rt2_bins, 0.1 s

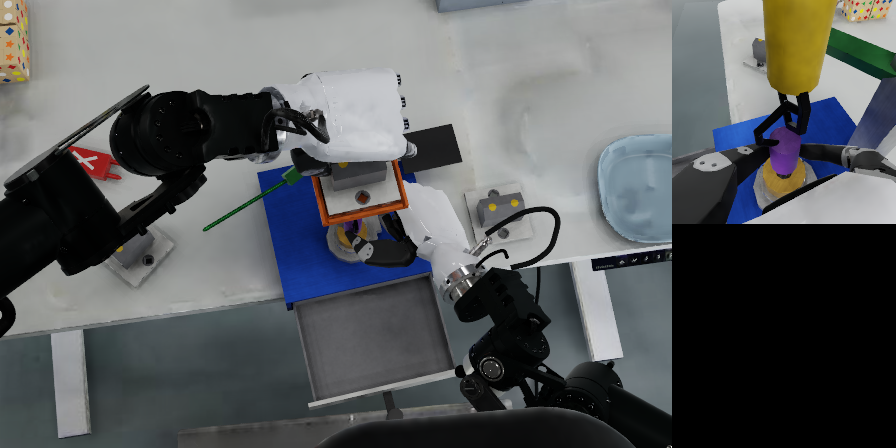R 412 4 120, 16 88 -46, 99 -17 1, 19, tips -15 124 191, -16 171 200, -26 128 150, -48 134 144, -69 139 137. L 417 -1 304, -19 -5 -98, 18 -98 2, 51, tips 57 120 194, 59 192 202, 60 136 146, 80 139 136, 101 145 128. Camera 95 35 1181, 29 -1 -96, -5 -100 0

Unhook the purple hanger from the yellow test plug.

0 124 126 129 128 128 128 248 128 128 128 128 128 128 128 128 128 128 128 128 128 128 128 128 128 128 128 128 128 165 128 128 128 128 128 128 128 128 128 128 128 128 128 128 128
